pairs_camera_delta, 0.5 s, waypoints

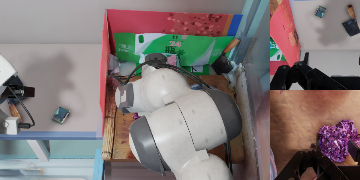R 66 95 1299, 1 55 83, -100 -1 1, 54. L -337 7 923, 5 5 100, -100 -3 5, 88. Camera 1227, 0 -55 -84

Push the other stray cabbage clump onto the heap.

R: position x=+36 y=-79 z=-21 rotation rx=+6.1 ry=-2.7 rz=-3.1 grip=+16
